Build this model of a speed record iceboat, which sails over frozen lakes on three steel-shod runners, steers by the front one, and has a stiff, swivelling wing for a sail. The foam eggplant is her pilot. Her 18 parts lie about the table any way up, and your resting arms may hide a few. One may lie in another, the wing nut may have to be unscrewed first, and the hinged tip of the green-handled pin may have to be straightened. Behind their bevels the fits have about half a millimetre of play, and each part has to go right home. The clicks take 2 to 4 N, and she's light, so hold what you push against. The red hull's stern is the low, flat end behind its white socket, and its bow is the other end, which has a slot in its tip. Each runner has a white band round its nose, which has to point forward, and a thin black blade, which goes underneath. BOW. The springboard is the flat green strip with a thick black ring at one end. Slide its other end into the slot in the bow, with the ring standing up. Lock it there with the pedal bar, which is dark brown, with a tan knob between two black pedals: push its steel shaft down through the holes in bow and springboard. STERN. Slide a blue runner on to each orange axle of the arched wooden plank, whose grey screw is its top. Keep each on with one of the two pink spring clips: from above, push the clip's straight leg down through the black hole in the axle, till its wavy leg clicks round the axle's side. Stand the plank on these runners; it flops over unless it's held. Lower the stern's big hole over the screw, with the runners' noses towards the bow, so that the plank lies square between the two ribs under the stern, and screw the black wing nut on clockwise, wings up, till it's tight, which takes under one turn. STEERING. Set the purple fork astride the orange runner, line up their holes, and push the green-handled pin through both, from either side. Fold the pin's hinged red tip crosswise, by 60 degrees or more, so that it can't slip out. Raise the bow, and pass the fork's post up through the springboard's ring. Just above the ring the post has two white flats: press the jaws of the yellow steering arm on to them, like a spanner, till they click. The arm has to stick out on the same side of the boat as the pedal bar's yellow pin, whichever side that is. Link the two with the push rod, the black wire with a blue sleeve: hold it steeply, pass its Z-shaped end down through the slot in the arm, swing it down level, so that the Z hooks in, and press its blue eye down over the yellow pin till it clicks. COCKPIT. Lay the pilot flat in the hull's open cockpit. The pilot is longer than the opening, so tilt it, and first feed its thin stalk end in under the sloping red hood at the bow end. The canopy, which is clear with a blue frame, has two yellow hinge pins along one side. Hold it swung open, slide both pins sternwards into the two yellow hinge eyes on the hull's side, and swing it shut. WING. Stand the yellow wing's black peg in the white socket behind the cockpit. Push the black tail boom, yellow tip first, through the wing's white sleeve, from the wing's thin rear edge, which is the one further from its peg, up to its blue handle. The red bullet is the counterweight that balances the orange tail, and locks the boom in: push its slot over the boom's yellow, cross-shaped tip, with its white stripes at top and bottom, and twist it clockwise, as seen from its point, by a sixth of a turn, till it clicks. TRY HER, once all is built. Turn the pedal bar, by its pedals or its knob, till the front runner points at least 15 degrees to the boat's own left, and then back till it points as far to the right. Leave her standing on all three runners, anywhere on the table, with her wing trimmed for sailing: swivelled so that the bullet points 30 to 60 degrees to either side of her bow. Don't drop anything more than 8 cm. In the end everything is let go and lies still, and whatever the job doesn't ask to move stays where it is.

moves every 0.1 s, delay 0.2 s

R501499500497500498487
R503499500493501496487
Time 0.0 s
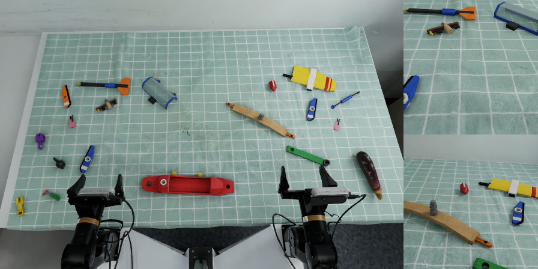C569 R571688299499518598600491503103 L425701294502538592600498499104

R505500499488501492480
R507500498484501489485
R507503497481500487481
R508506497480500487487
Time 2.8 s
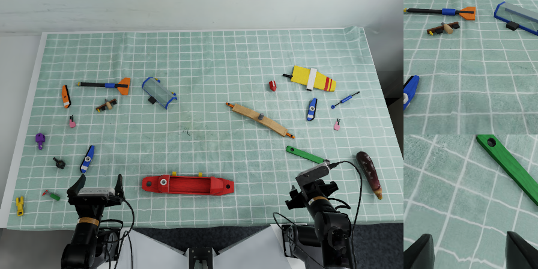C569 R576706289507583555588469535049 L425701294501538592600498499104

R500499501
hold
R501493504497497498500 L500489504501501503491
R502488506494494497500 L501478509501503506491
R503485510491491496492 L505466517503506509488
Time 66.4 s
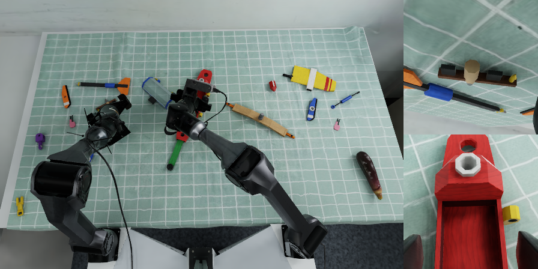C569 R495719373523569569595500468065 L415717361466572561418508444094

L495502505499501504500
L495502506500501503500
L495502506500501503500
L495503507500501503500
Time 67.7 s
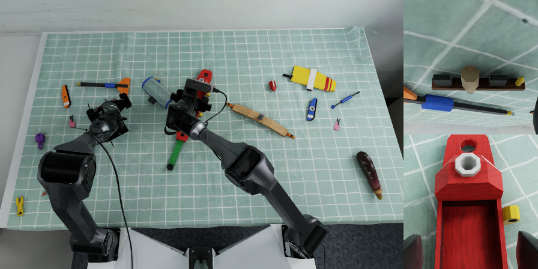C569 R495719373523569569595500468065 L413721365463571560415500448094

hold
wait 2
L495503503
L490507507501500501500
L491507506
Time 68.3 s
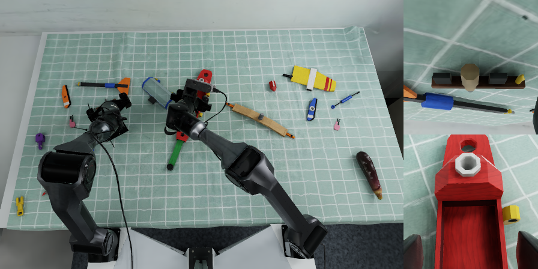C569 R495719373523569569595500468065 L413721365463571560415500448094

L494509506
L496510507
L497510508
L498509507501501499500
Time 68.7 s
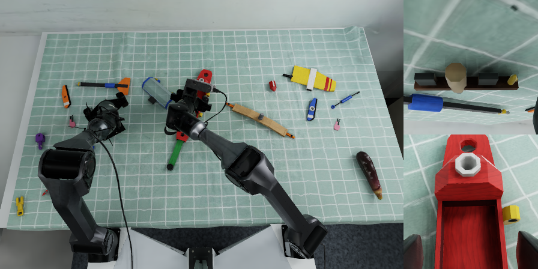C569 R495719373523569569595500468065 L409723367461570560415498447094

L499508506
L499508506
L500508506
L500507505
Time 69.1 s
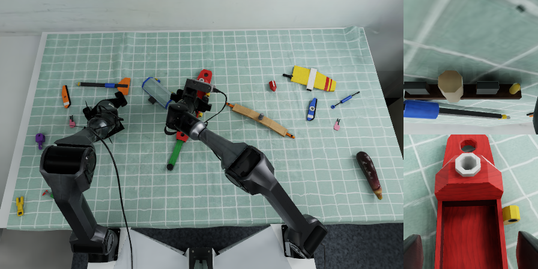C569 R495719373523569569595500468065 L407725369461569561415499447094

L502505503
L503504502
L503503501
L503503501
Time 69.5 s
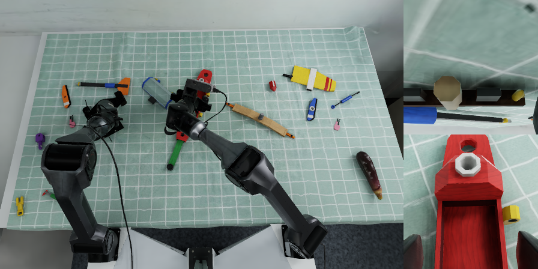C569 R495719373523569569595500468065 L406726370461569561415499447094

L503503500
L503503500
L503502500
L501502500
hold
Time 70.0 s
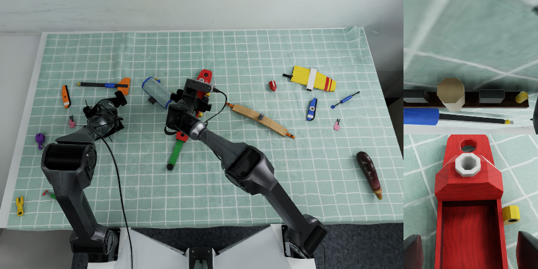C569 R495719373523569569595500468065 L407727371462569561415499447094

hold
hold
L500500500500500501475
L500500500500500501475
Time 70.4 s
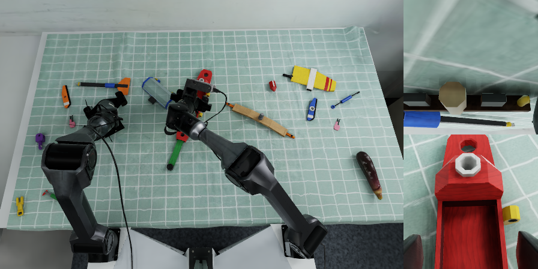C569 R495719373523569569595500468065 L407727371462569561415500448094

L500499500500500501487
L500499500500500500489
L500500500500500500489
L500500500500500500489
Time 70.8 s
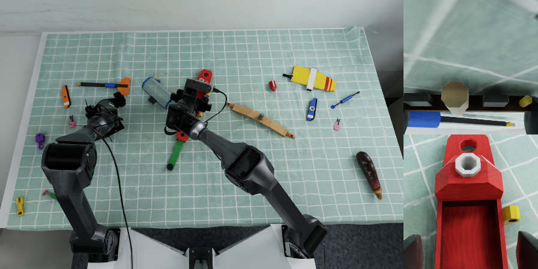C569 R495719373523569569595500468065 L407727371462569561415500448081

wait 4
L500496500
L500492499
L500489500
L500486500
L500486501
L500488502
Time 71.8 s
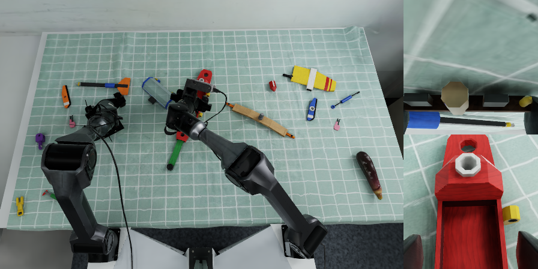C569 R495719373523569569595500468065 L407727370462570560415498448081

L500491502
L500492501
L500492501
L500492501
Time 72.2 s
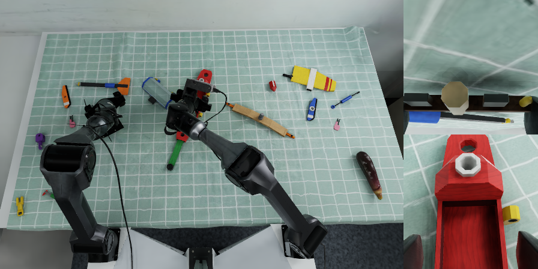C569 R495719373523569569595500468065 L407726370462570560415499448081

L500494501
L500497500
hold
hold
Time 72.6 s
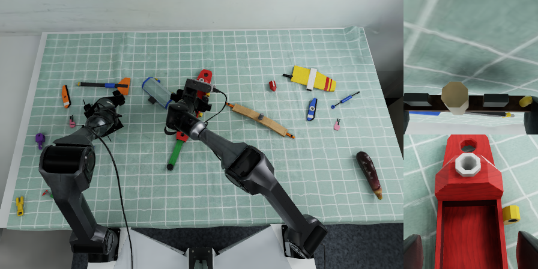C569 R495719373523569569595500468065 L407724371462570561415499448081

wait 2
R503491496496500503500 L507498498500498496490
R505481492493501505500 L515495495501497492490
R509471487490501509500 L525493493502495487490
R515466485488502512500 L534493491502495483490
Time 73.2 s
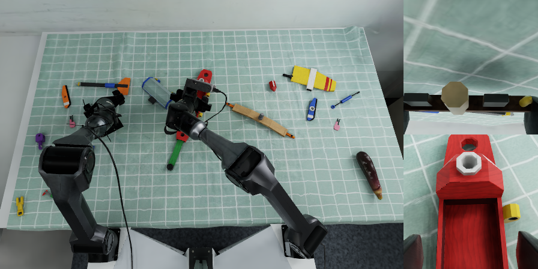C569 R494717372521570568595501469065 L407723370462570561415501447081

R515473487490502510500 L531497491501496485490
R516477485489503512500 L534499489501496483490
R516479481488503514500 L538499488501495481490
R516478478487504516500 L543497487501495478490
